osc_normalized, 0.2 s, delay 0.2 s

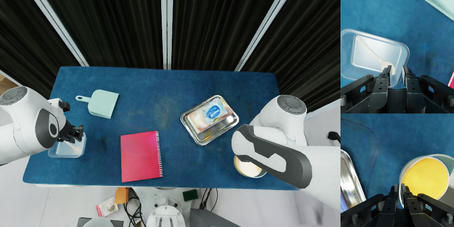R 381 -303 99, -10 -4 -99, -91 -40 11, 5. L 353 401 85, -9 -6 -99, 34 -94 2, 21. Camera 192 13 832, 38 0 -92, 8 -100 3

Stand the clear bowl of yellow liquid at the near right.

[0.020, -0.102, -0.031, 0.000, 0.000, 0.000, 1.00, -0.005, -0.054, -0.001, -0.004, -0.015, -0.146, 0.63]
